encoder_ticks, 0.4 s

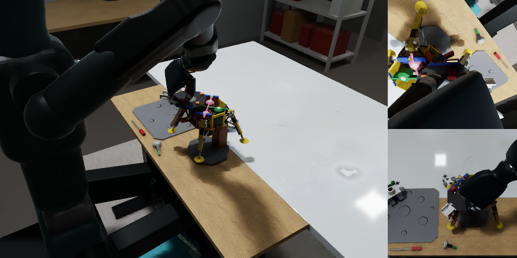R joints -123 -35 132 -7 -67 -9 -37, 385 -26 230, 18 18 -97, -70 71 0, 15, tips -31 64 213, -23 97 206, -28 67 143, -46 80 131, -69 90 130. L joints 45 26 31 -37 -23 -18 -18, 183 287 259, 61 -79 12, 79 62 7, 17, tips 8 76 217, 2 113 213, 16 74 153, 34 84 140, 58 94 142. Camera -34 -789 747, 42 69 -58, 85 -52 -1
650,1653,3550,1972,1290,1946,1623,15,-31,64,213,-23,97,206,-28,67,143,-46,80,131,-69,90,130,2562,2338,2405,1630,1785,1841,1845,17,8,76,217,2,113,213,16,74,153,34,84,140,58,94,142

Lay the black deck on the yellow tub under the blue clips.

662,1658,3548,1973,1282,1957,1628,0,-31,63,213,-23,97,206,-28,67,143,-46,80,131,-69,90,130,2562,2338,2405,1630,1785,1841,1845,22,8,76,217,2,113,213,16,74,153,34,84,140,58,94,142
